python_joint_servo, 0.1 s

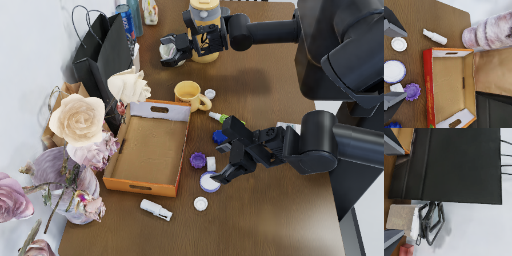R joints 19 -10 0 -107 -7 11 5, 471 -242 168, 96 12 -25, 13 -99 2, 107. L joints 53 11 -2 -149 7 47 3, 252 203 154, 72 -11 -68, -14 -99 1, 87. Camera 275 698 950, 5 -61 -79, -100 -7 -1
right.servo_j([0.336, -0.180, 0.006, -1.875, -0.128, 0.190, 0.082])
right.gripper.move(0.107)
left.servo_j([0.932, 0.195, -0.036, -2.599, 0.123, 0.812, 0.060])
left.gripper.move(0.087)

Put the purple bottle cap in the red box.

left.servo_j([0.745, 0.179, -0.146, -2.674, 0.169, 1.145, 0.189])
left.gripper.move(0.077)
